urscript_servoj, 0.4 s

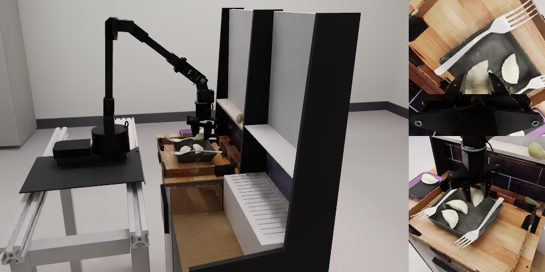R joints 1 5 34 0 52 -47, 265 3 75, 0 -1 -100, -74 67 0, 31. Camera 45 -1062 451, 20 92 -33, 98 -21 0
servoj([0.0188, 0.0805, 0.5900, 0.0016, 0.9017, -0.8191])
rq_move(113)

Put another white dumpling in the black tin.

servoj([-0.0061, 0.1249, 0.6217, 0.0083, 0.8247, -0.9013])
rq_move(218)
